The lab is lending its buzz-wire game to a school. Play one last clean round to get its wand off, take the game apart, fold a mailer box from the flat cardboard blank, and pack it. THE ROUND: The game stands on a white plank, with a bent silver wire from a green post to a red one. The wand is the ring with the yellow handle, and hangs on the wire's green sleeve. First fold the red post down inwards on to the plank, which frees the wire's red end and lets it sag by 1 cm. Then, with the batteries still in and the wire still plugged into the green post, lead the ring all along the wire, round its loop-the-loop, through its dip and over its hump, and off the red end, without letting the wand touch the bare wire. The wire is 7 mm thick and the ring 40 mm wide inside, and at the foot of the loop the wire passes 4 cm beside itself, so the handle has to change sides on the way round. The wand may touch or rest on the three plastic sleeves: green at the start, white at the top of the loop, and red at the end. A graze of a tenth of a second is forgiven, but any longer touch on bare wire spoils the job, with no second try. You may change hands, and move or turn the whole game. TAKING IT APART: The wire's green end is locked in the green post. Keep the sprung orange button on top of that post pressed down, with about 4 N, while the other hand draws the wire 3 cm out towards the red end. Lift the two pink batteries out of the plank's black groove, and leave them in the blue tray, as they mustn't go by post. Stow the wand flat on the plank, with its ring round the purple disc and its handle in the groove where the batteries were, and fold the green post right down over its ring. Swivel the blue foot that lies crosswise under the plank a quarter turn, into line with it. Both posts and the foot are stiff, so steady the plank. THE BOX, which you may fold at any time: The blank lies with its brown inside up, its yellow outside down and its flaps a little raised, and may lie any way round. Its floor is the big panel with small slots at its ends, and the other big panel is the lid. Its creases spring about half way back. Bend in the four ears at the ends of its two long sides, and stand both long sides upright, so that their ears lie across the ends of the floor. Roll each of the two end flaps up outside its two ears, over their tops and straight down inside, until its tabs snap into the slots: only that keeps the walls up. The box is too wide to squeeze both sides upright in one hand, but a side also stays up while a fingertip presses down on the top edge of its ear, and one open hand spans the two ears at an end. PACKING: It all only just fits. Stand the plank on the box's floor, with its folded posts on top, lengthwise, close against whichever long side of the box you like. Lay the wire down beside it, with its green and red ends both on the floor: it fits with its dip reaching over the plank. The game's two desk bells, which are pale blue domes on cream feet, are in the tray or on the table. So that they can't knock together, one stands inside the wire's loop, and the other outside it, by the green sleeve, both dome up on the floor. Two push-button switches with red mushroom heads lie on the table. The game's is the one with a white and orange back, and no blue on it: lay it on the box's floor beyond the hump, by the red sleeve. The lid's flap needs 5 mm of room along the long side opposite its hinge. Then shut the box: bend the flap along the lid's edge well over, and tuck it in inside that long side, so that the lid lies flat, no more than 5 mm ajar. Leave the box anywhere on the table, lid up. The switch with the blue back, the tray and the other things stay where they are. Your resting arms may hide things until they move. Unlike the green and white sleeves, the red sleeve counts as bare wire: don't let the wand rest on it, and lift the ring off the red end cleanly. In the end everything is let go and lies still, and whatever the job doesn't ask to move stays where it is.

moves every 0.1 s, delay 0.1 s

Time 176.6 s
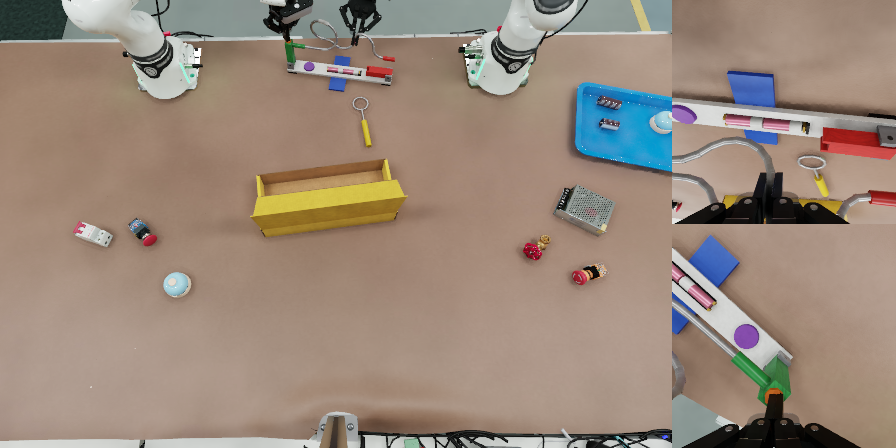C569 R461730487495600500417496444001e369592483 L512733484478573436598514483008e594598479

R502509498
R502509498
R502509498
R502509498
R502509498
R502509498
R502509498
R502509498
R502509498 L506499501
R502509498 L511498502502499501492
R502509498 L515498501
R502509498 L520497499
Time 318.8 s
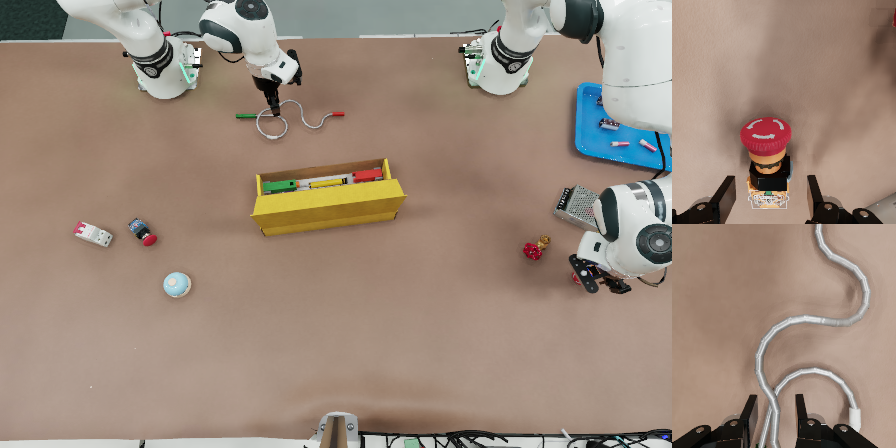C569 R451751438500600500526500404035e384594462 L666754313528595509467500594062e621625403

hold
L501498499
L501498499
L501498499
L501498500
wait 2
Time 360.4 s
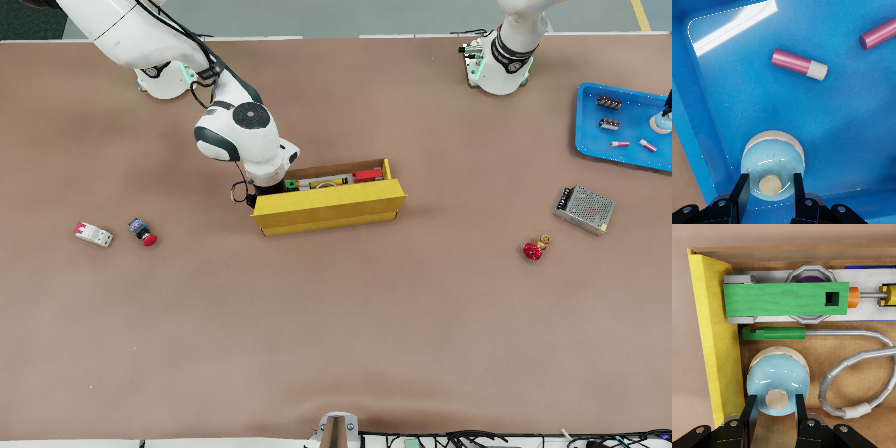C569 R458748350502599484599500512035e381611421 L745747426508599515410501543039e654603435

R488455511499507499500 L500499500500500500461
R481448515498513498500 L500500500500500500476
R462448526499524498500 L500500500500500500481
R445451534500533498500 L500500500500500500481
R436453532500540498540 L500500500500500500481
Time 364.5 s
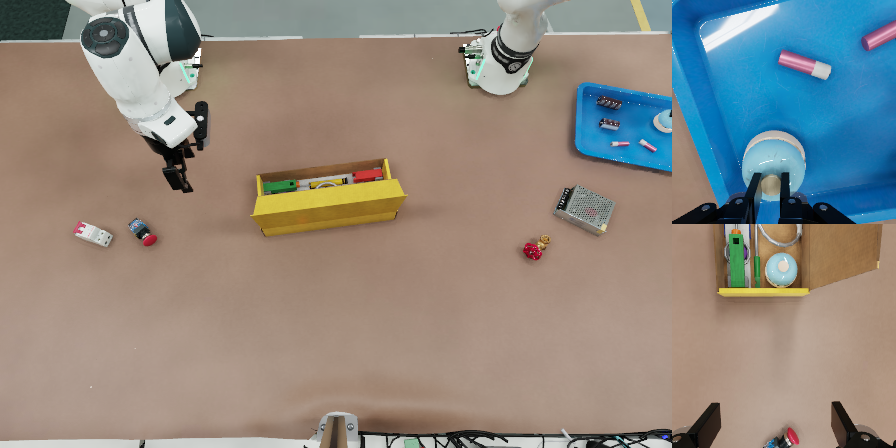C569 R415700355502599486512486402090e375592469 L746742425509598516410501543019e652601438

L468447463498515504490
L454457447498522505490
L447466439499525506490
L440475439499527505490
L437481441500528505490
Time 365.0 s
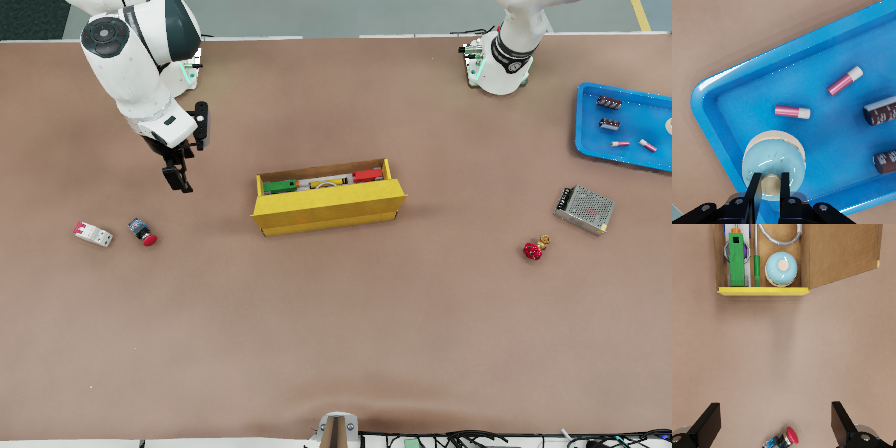C569 R415700355502599486513486402090e375592469 L734727405507599511423499564019e645595449

L433487444499528504490
L430490446498528505490
L429492448497528504490
L428492450497529503490
L426493453497529503490
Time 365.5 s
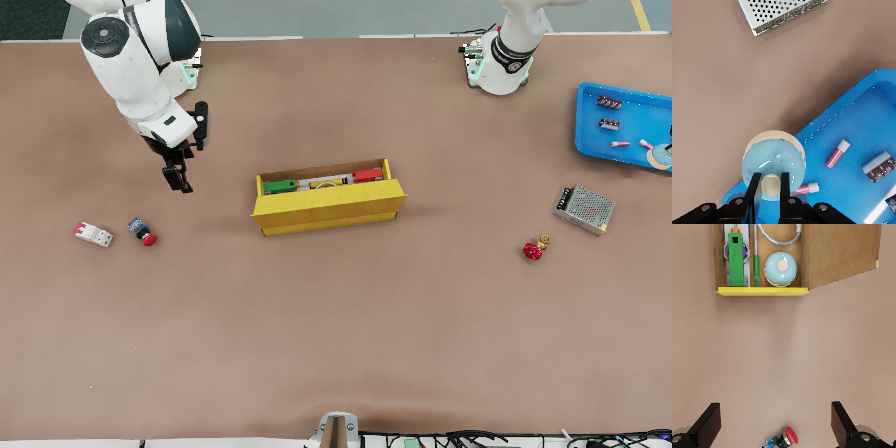C569 R415700355502599486512486402090e375592469 L710725380506600506449498586019e640593451

L425493455497529503490
L422494459497529502490
L421494462497529502490
L418495467496529503490
L417495471496529503490
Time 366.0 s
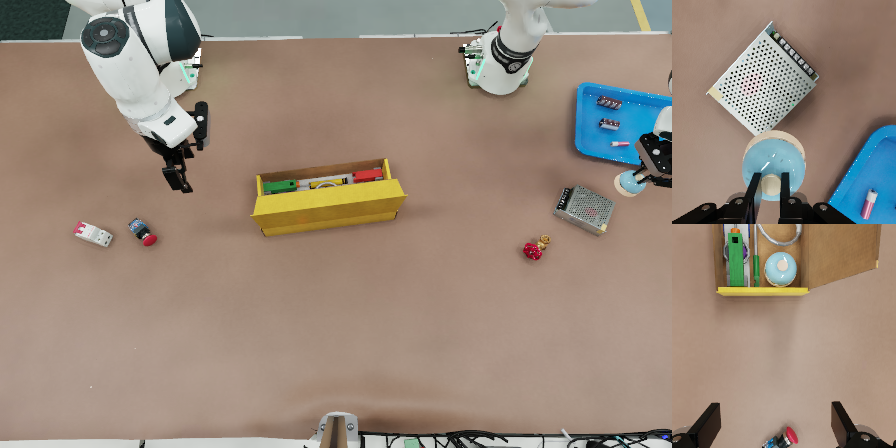C569 R415700355502599486512486402090e375592469 L682724361506600502483499599019e636593450

L416495476496529503490
L415495480497529502490
L414495485497530501490
L413495489497530500490
L413495495497530500490
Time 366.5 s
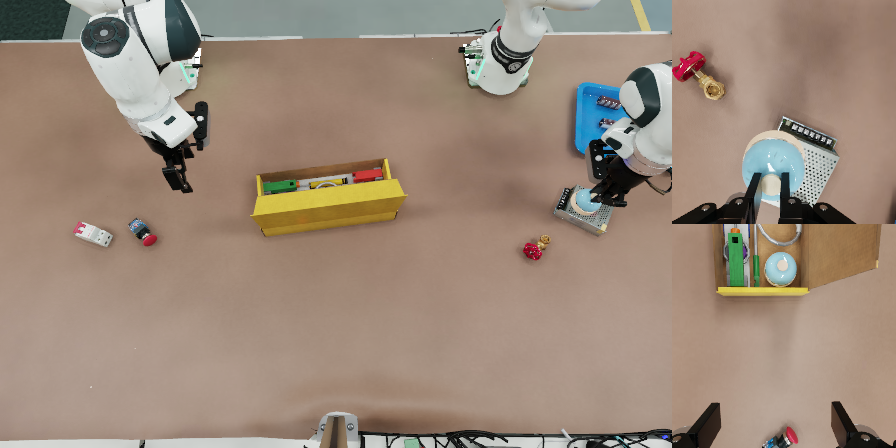C569 R415700355502599486512486402090e375592469 L654724351505600498516501599019e631593450

L414495499497530500490
L415495504497530500490
L416495508497530499490
L416496512497529499490
L417497515497529498490
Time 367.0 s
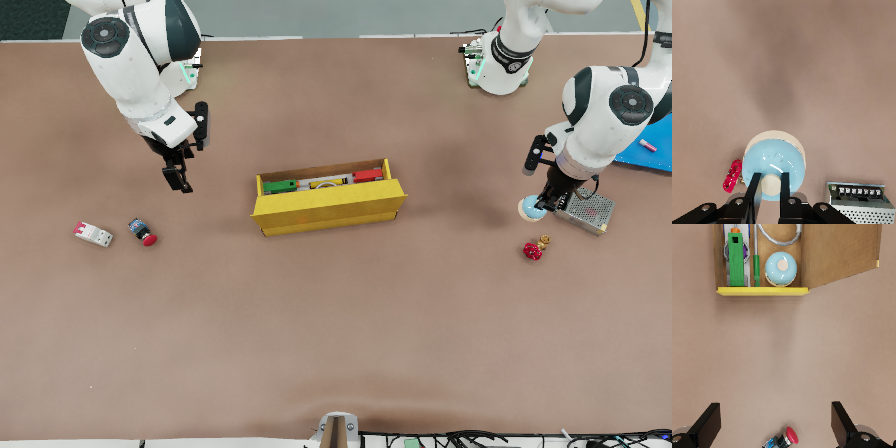C569 R415700355502599486512486402090e375592469 L619724347504600494550504586019e626592450

L418498518497530497490
L419498520496530496490
L421498523496528496490
L422499525496527496490
L425500529497525496490
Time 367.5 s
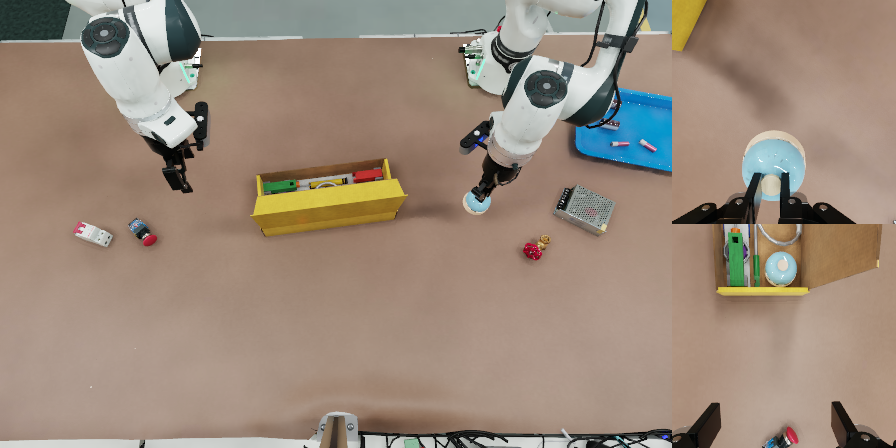C569 R415700355502599486512486402090e375592469 L581724354502599490579505561019e620592451

L427501532498524494490
L427502532498524494490
L426502531497523494490
L425502526496523494490
L424502521496522494490
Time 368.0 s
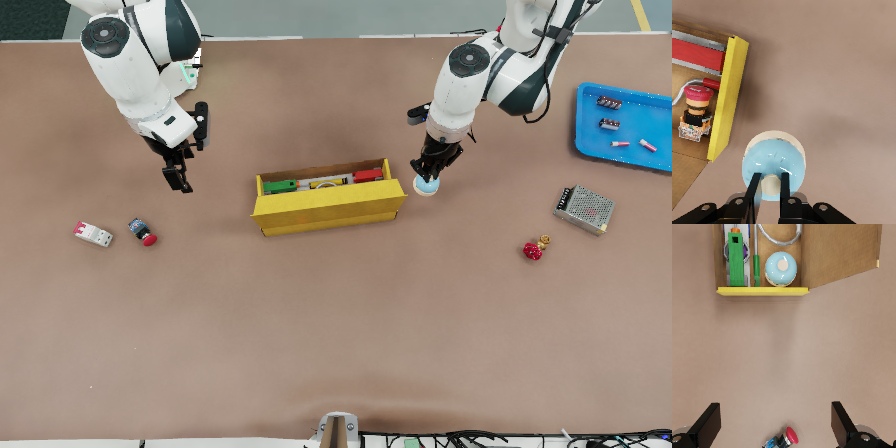C569 R415700355502599486512486402090e375592469 L554724367501599487593504537019e615593452

L424502512496518494490
L424503503497514495490
L426504493497509495490
L426505485498505495490
L426506477498502496490e456531460
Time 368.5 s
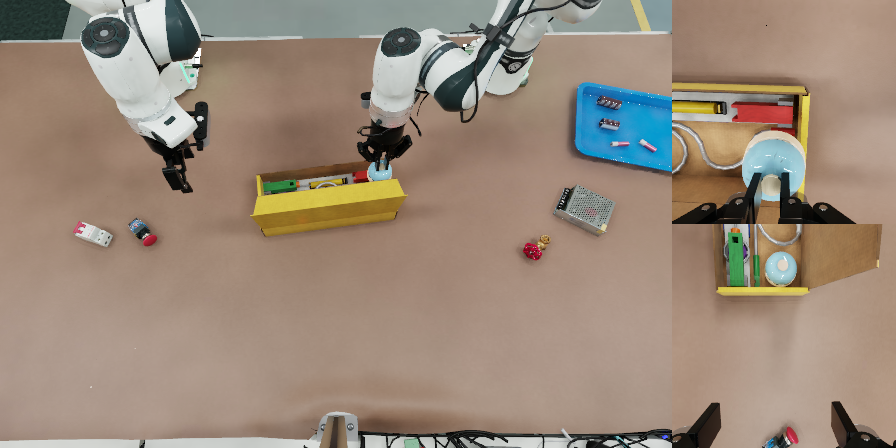C569 R415700355502599486512486402090e375592469 L521724374499599485599503515019e602598446

L425507472498501496490e454537458
L425508468498501497490
L425508464499501497490
L435510463498501496490
L443511463498500496490
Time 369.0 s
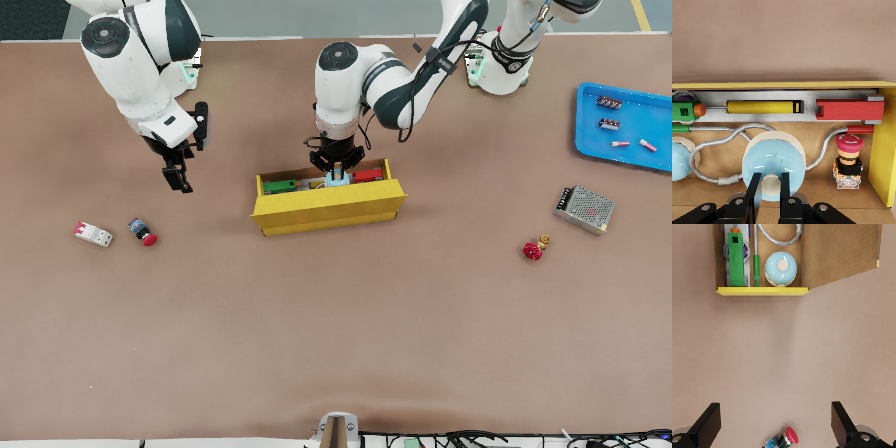C569 R415700355502599486512486402090e375592469 L496726368498599486599503512019e589609435

L451512463497500496490
L457511463496499497490
L472507471496499497490
L485503479496500497490
L496499486496500496490
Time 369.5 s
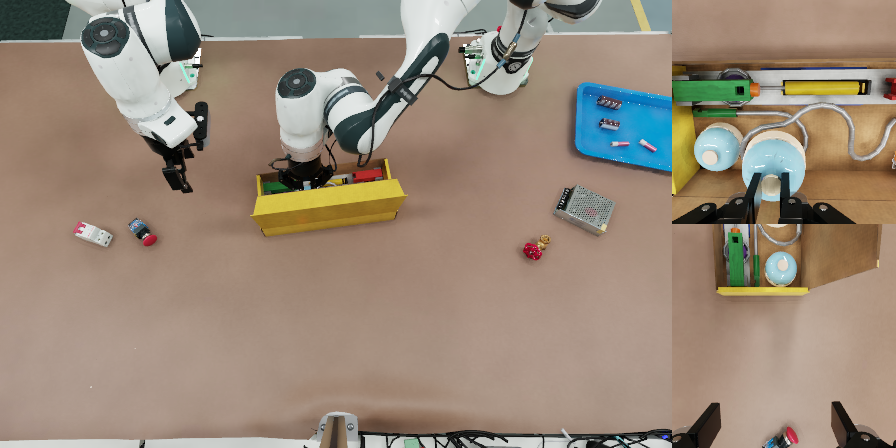C569 R415700355502599486512486402090e375592469 L478731358498599487599504513019e577623427

L502496491496500496490
L504494493496501495490
L505495494496501495490
L503497496496500496490
L502499497497499498490
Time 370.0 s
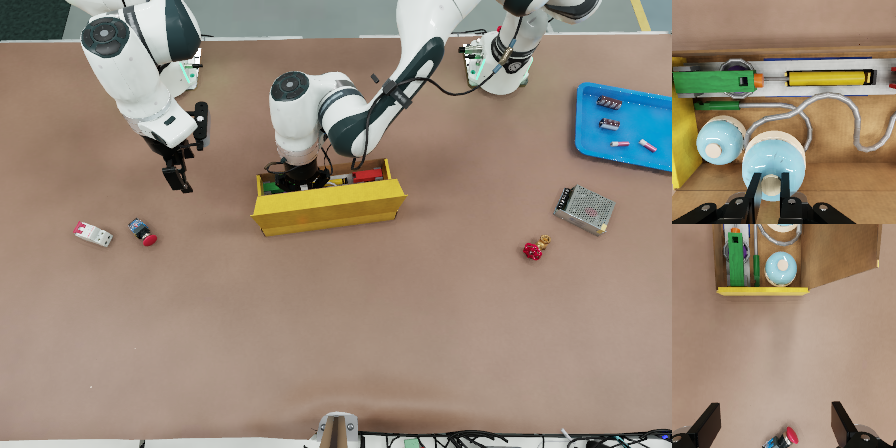C569 R415700355502599486512486402090e375592469 L478730356501599484599501512019e575626426

L501501498
L501502498
L501502499
hold
hold
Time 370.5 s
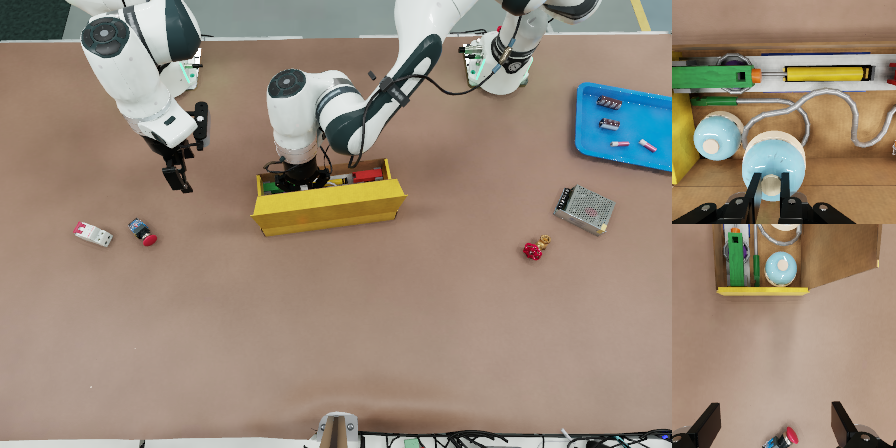C569 R415700355502599486512486402090e375592469 L478730355502598483599500513019e575626427

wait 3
L499507499
L498514497499500501490
L498520497
L497523498
L497524498
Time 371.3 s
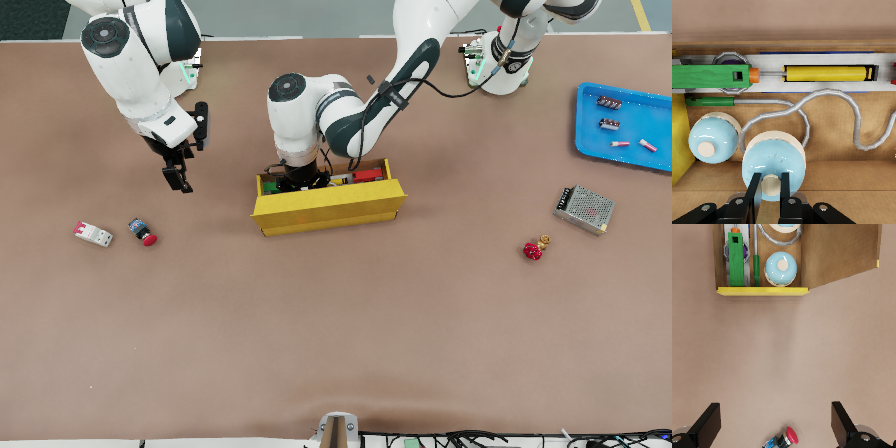C569 R415700355502599486512486402090e375592469 L479734355502598482599500513019e574628426

L497523499
L497522498
L497521498
L497515498
L497514498
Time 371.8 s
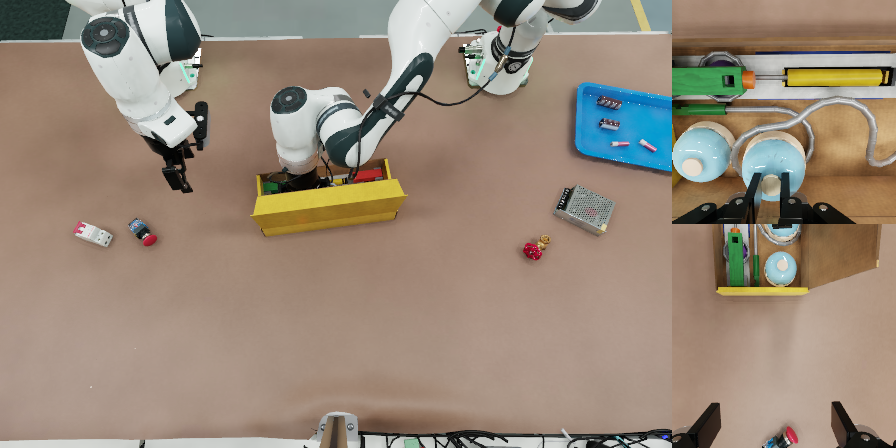C569 R415700355502599486512486402090e375592470 L478743355502598483599500513019e572631425

L497512498
L497510498
L497510498
L498510498
L498510497
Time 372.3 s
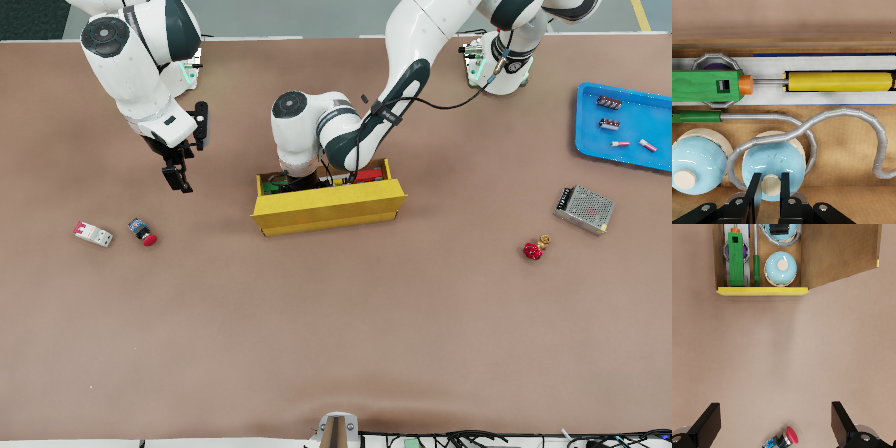C569 R415700355502599486512486402090e375592470 L478746356502598482599500513019e571633424

L498509497
L499506499500501501490
L501504500
L501504500
L501504500
L501504500
L501504500
L501504500
L501504500
L501504500
L501504500
L501502501501501500515
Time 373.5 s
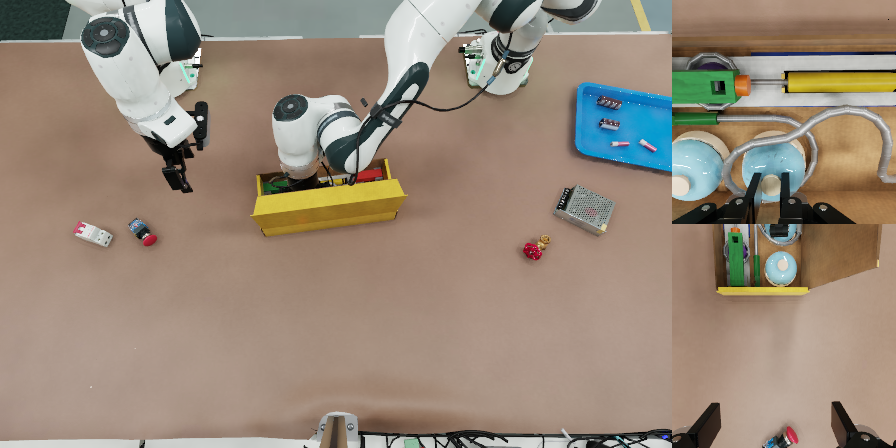C569 R415700355502599486512486402090e375592470 L478748356502598482599500513019e571633424

L502500501502501500515
L500500500501501500515
L499499500501501501509
L501497502
L503495504502501500500
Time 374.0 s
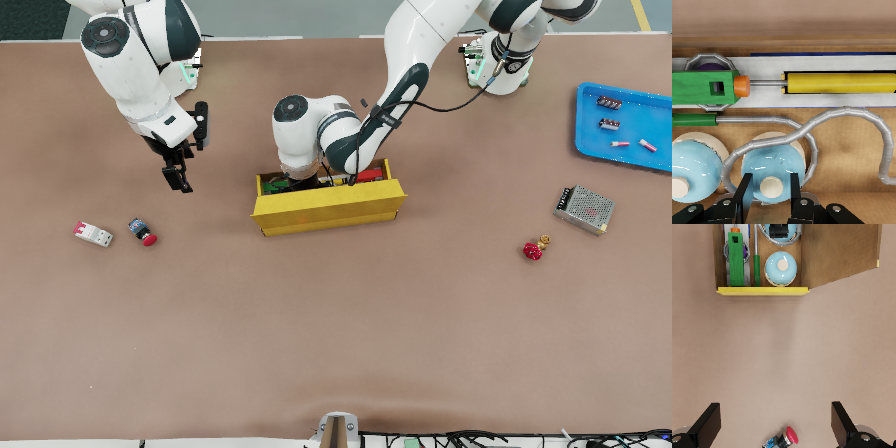C569 R415700355502599486512486402090e375592470 L478748356502598482599501513034e571633424

L504481506503499500500
L504467508503498500500
L507455515503496502500
L510447522503494504500
L525446540504488506500
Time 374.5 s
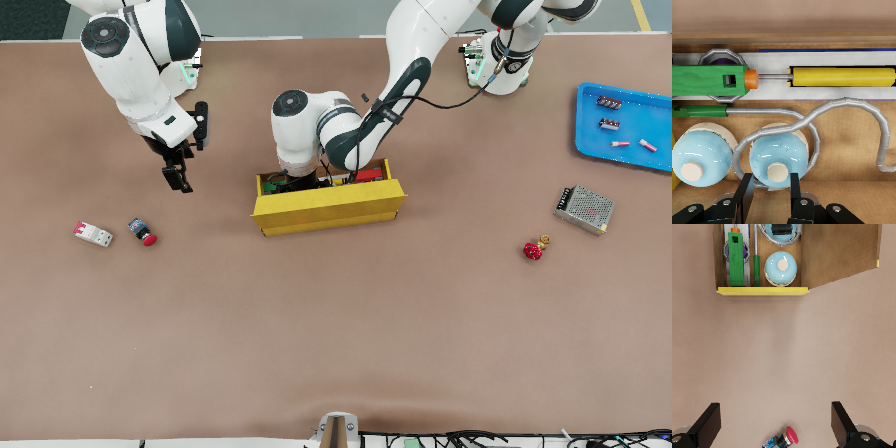C569 R415700355502599486512486402090e375592470 L477740355500598480599503514034e574628426

L539450556505483507500
R501501500501500501500 L553454563506477509500
R503502501502500501500 L563457565507473510500
R525495497 L573460559511461514500
R547487493 L579463551515451517500
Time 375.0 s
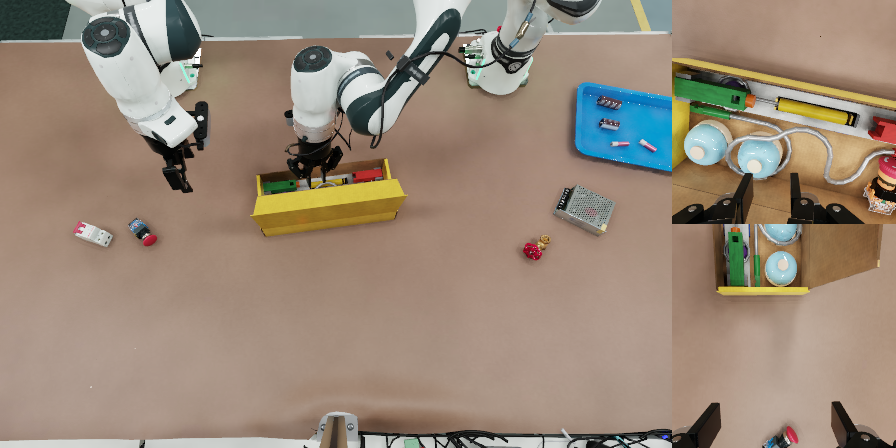C569 R416700355501599486512486402090e376592469 L489726370494598483590512541034e586610436

R566481488 L585465542517444520500
R578480484503500498500 L588467535517441521500
R581485481504500497500 L588468533517439521500
R581491479504500497500 L587469534517439522500
R581498477505500497500 L584471535519439521500
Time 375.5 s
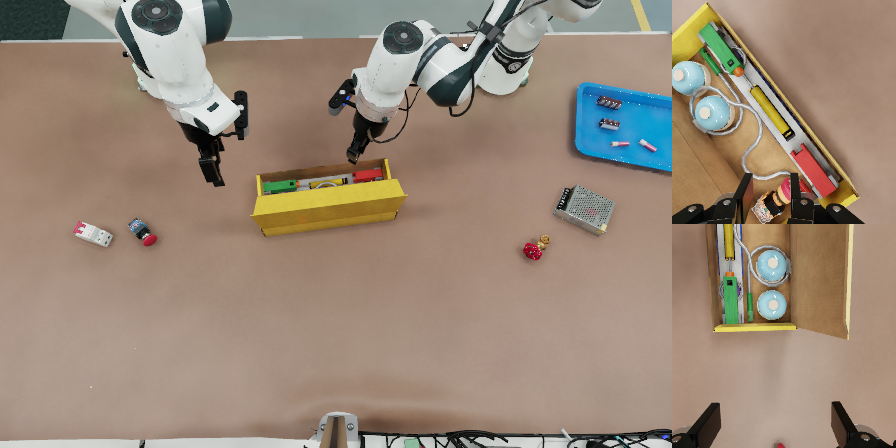C569 R440691354500599483513483402090e377593460 L516716380476597494535514593034e608595452

R583502477505500497500 L582473536520440520500
R583505476505501497500 L566477530527442516500
R583507476505501497500 L550480523533444514500
R582510477505502498500 L537484519539446513500
R581512478505502498500 L530486516542448513500
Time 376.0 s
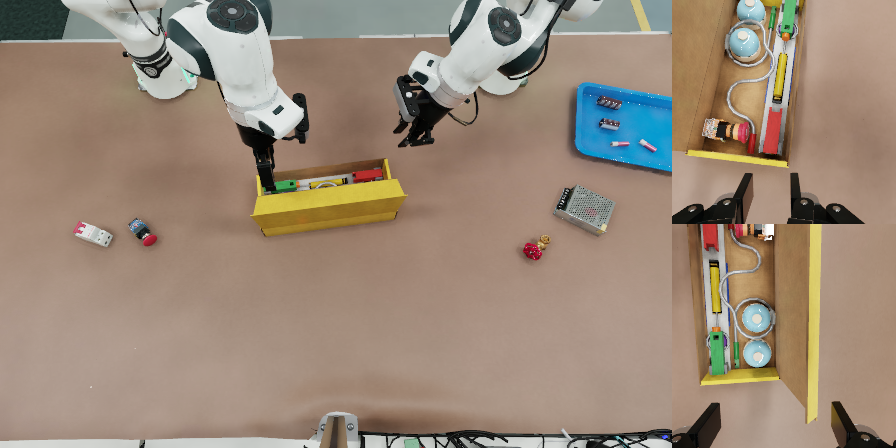C569 R468690349500598482513483402090e381600440 L540710387460592502462482591034e625590467

R577523484505501498500 L526488514543449513500
R572533488504501498500 L524487513544449513500
R549531490504501499500 L523485513543449514500
R528524490504501500500 L522483512543449514500
R510513488503502500500 L522482512542448515500
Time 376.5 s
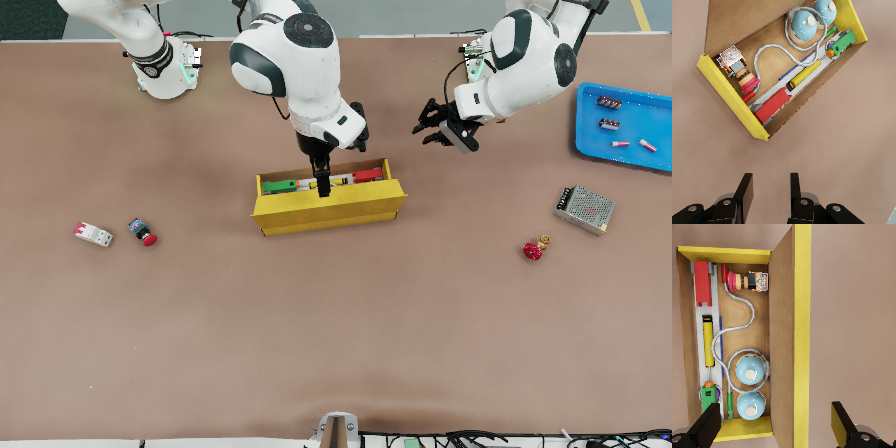C569 R492697349502599484514484402090e391610425 L552710389443581517424441528034e629590468

R501505487 L522480511542448515500
R498503488 L521482510540450514500e513501529
R499504491 L520483509538452514500e512502531
R500506493 L511483508525467511500
R502507495 L503483507514480509500
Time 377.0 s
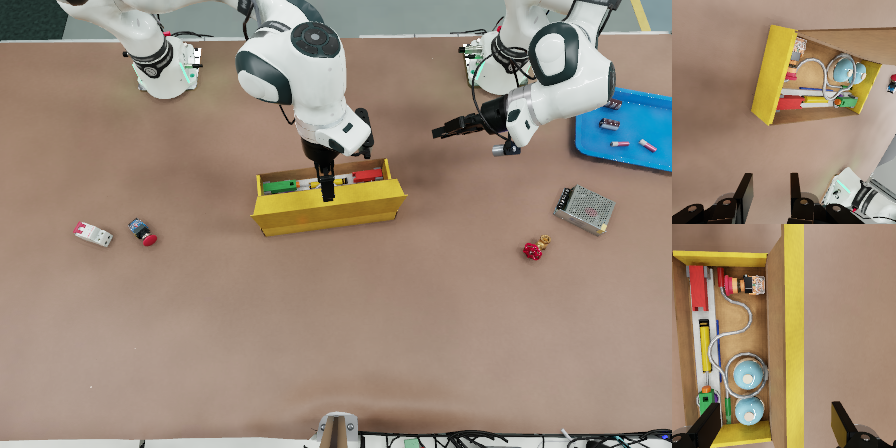C569 R491697347501599485512485402090e392613423 L562710389426567512437439452034e632590471

R502506497 L495482506506491507500
R502503499 L491481505502495507500
L491482504501496506500
R501497502 L491483504500497506500
R500497502 L494485504500498505500
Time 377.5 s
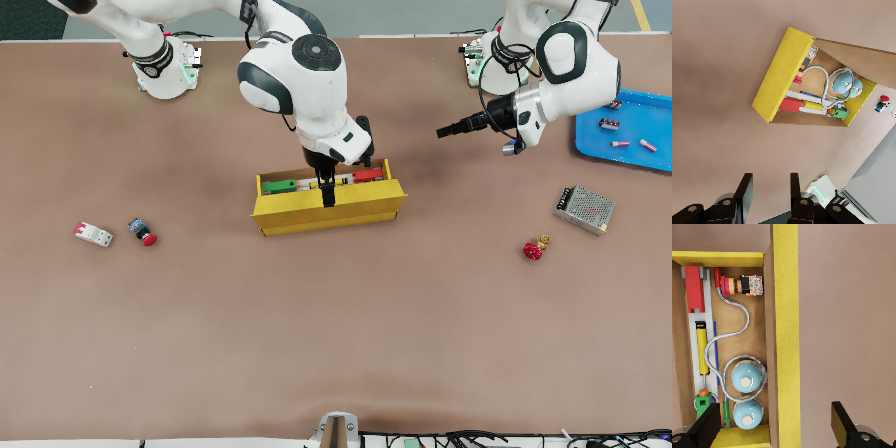C569 R492699345502599487512486402090e393615421 L562708390423563510443440445034e633590473

R499498502 L496490504500499503500
R498499501 L499495502
R498499501
R497499501
R498499501 L500502499
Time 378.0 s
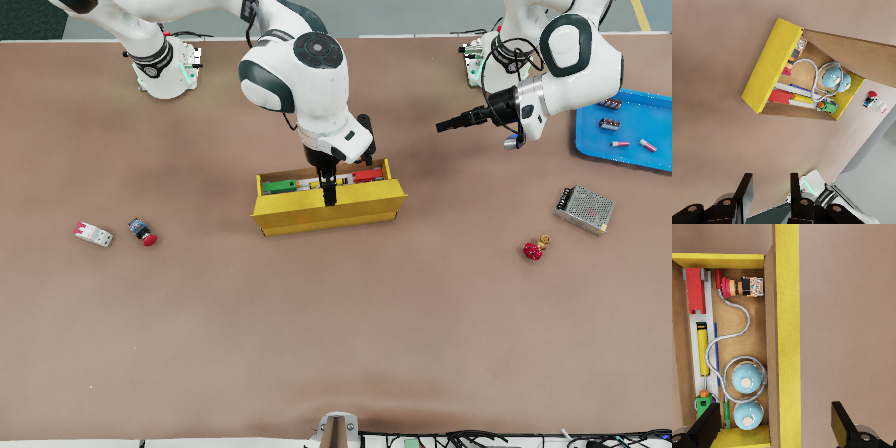C569 R492699346502599486512486402090e393615421 L561705391421561509445438444034e634591477

R498499501 L499502499
R498499501 L500502499
R498499501 L500502499
R498499501 L500502498
R498499501 L500502498
R498500501 L500502498
R498501501 L500502498
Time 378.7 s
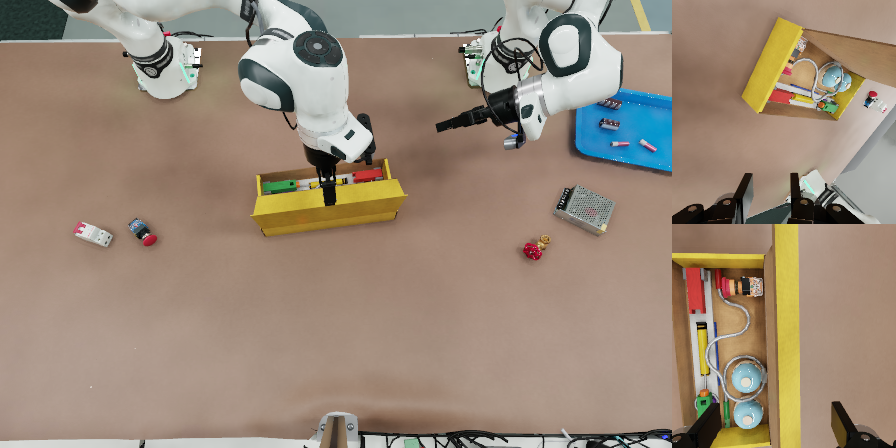C569 R492698346502599486512486402090e393615421 L561705391421561509445438444034e634591477

R498501501 L500502498
L500502498
L500502498
L500501498
L500500498
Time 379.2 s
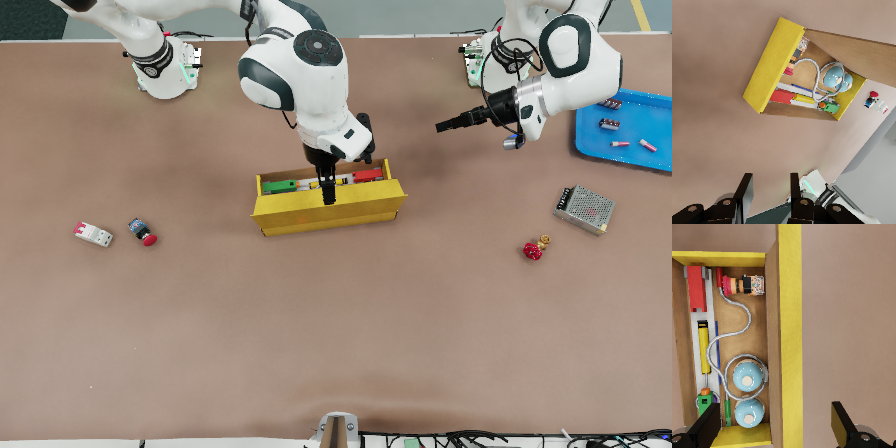C569 R492698346501599486512486402090e393614422 L561705392422561510445438444034e634591476

L500499498
hold
hold
hold
hold
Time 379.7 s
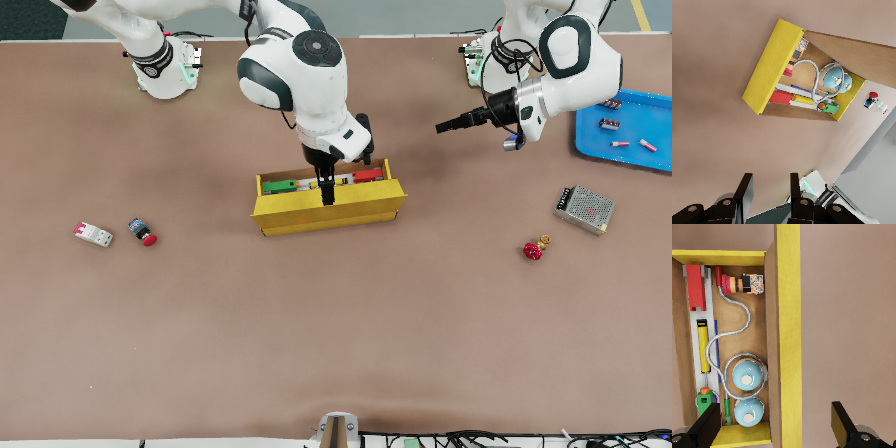C569 R491698346501599486512486402090e393615421 L561705391422561509445438444034e633591475

hold
R503516498 L499501498508495502500
R504532496 L498502496517490504500
R501541495499500500500 L497502495523488505500
R499546493 L497503494524487505500
R500537505500501499500 L496503493524487504500
R501525518502501498500 L496503493524487504500
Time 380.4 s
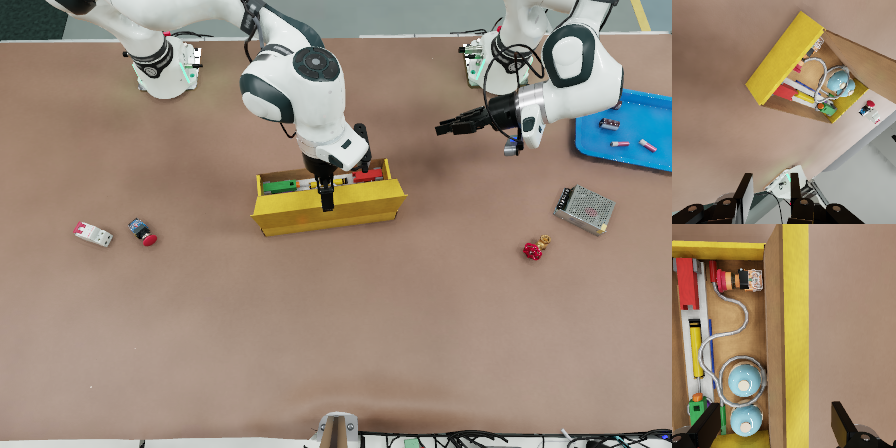C569 R491708346501599485512485402090e393615421 L560705391418556513454450426034e632590471

R500513530 L496502494525487504500
R497504539 L496501494525487504500
R493500545499500500500 L497501494524487504500
R489500549497500501500 L497502494524487504500
R488508551496500501500 L497502495524487504500
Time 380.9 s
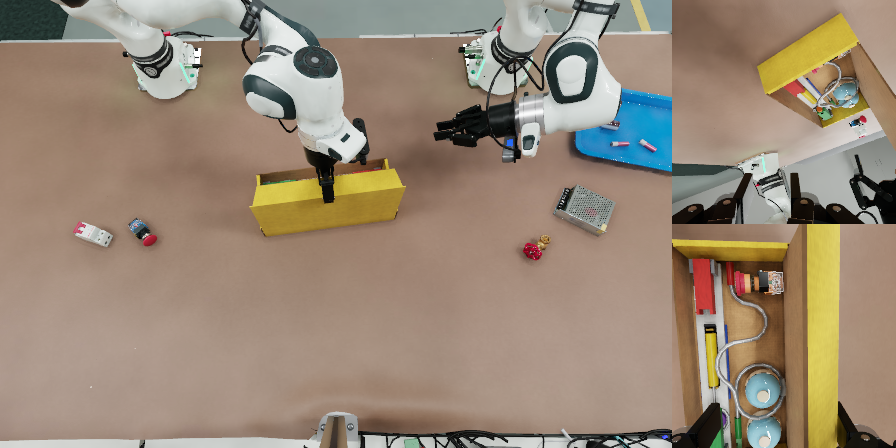C569 R491714357503599485512485402090e391612424 L558706389414548516470477407034e629590462

R489515552496500501500 L497502496524487505500
R490522546496500500500 L497502496524487505500
R492526539495500500500 L497502495524487504500
R492519529496500501500 L496502495525488503500
R491511523 L495502495526490503500
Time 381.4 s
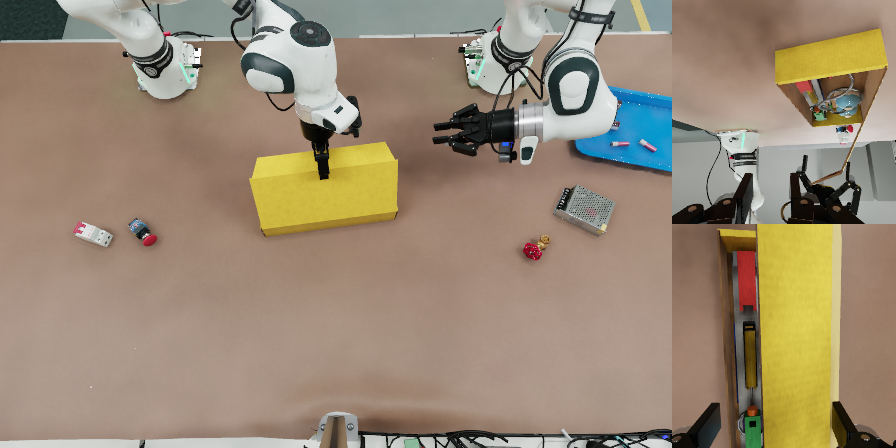C569 R488721373502598481512481403090e389605432 L557707388410540515484502401034e628591456

R485482509 L494503495526491503500
R479456499 L494505494526492503500
R470438497 L494506493526492503500
R461430501500499499500 L495506493527493503500
R467448505 L495506494527493503500
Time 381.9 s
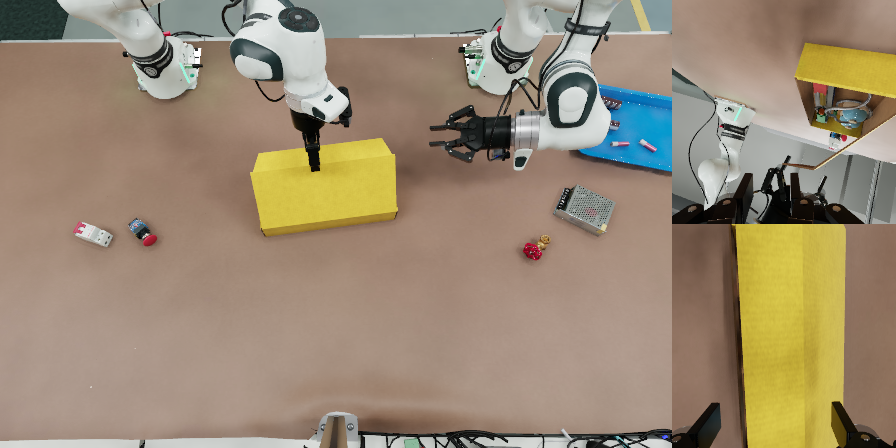C569 R482714375503598480511480403090e386601440 L555708386407532517494534406034e625593449

R477468507 L495506494527493503500
R490486509 L494506494527493503500
R499497509 L494506495527493503500
R504499507503499500500 L494506495527493503500
R505498503 L494506495526492503500
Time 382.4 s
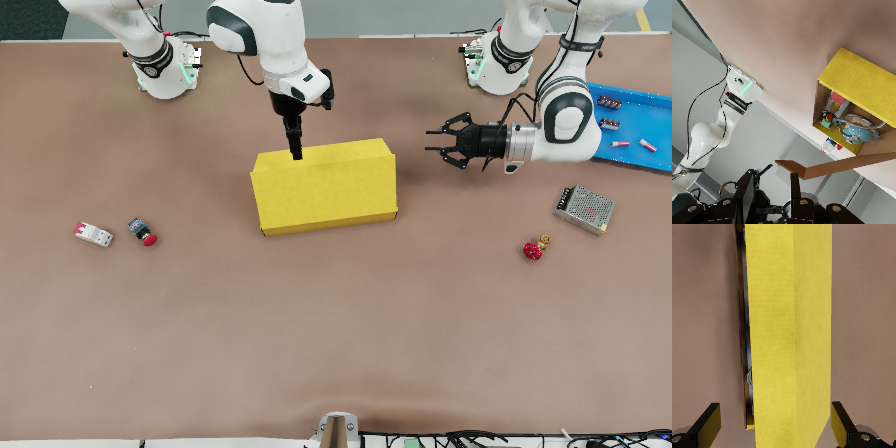C569 R474705376502598478512478403090e382595453 L552710385404521519499565424034e622596439

R504497501 L494506495527493503500
R505496500 L494506495527494503500
R504496499 L494506495527496502500
R504498499 L494507494527497502500
R503500499 L493507494528497502500
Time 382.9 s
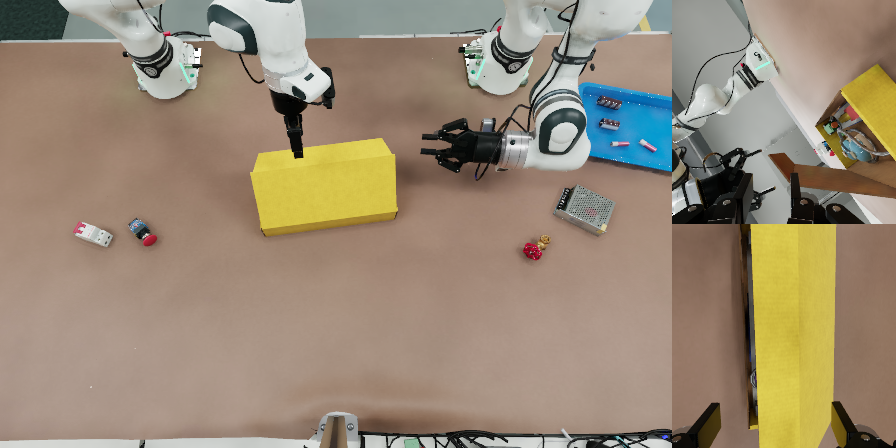C569 R475703377502598479512479403090e382595453 L550712383402512518501587450034e619600431

R502501500 L493507495528498503500
R501502500 L493507496528498503500
R501502500 L492508496528498503500
R501502500 L492508497526499501500
L492507499524499500500
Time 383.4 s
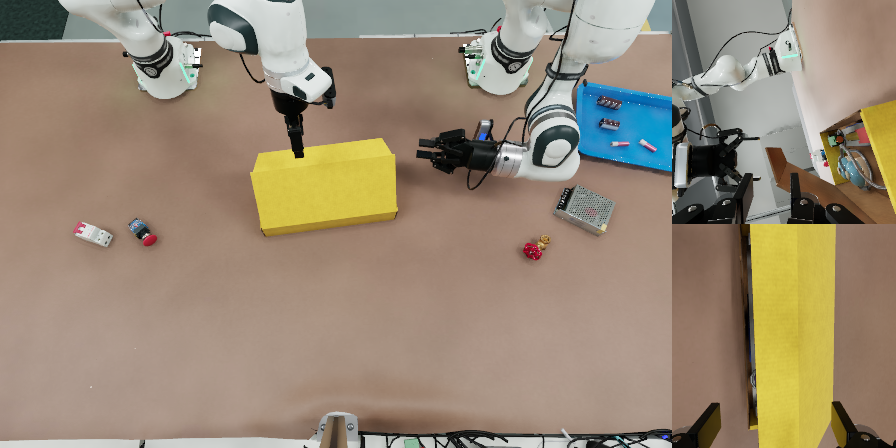C569 R475704377502598480512479403090e382595452 L548714381402503519499598479034e617605423

L494504499517500500500
L496501500510499500500
L498499500505499500500
L499499500503499500500
L499498501
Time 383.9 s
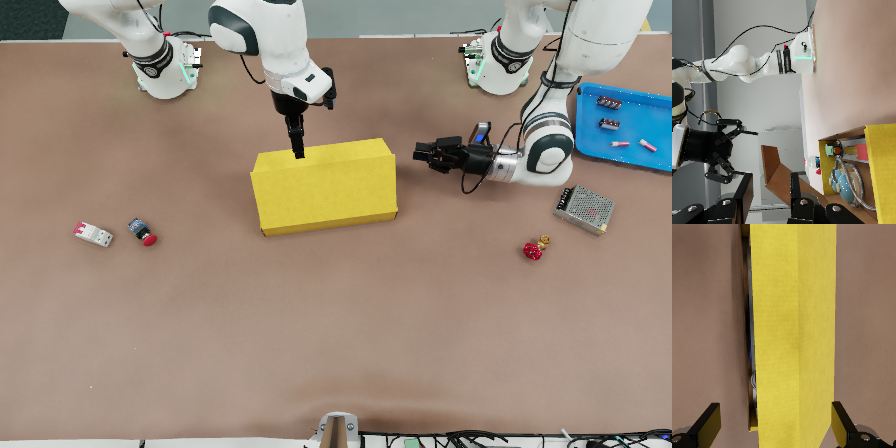C569 R475704377502598480512480403090e382595452 L547716381402500519499600495034e616608420

L499498501
L499499501
hold
hold
hold
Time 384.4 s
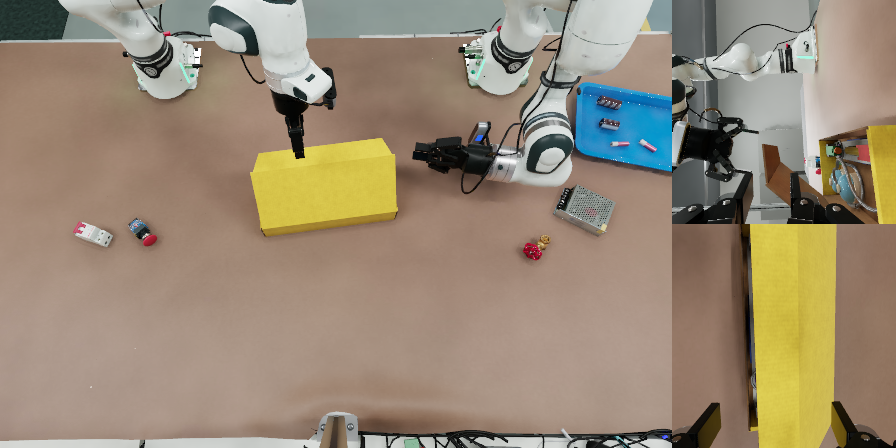C569 R475704377502598480512480403090e382595452 L546716381402500519499600497034e616608420

hold
L487498500504500499500
L473496498508500499500
L462493499509500499500
L459494500508501499500
L469496500505501498500
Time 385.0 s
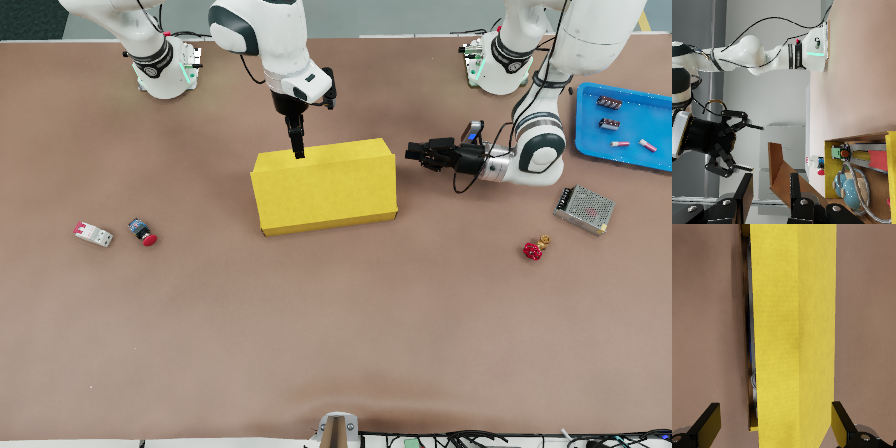C569 R475704377502598480512480403090e382595452 L538714381402496517497600506034e614608420

L475498500502501498500
L480499500
L485501500499501497500
L484502500499501497500
L484502500499501497500
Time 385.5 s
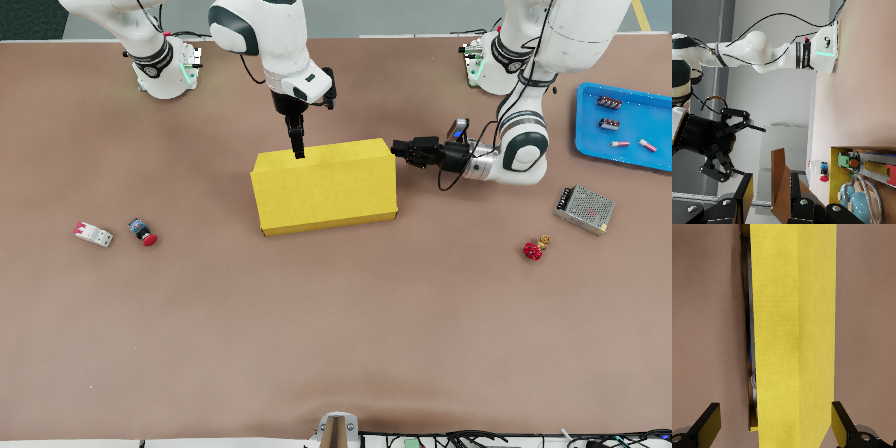C569 R475704377502598480512480403090e382595452 L531713381402495518497600509034e612608421

L484502500498501497500
L486502500498501497500
L487502501498501497500
L488501501498501498500
L488500502
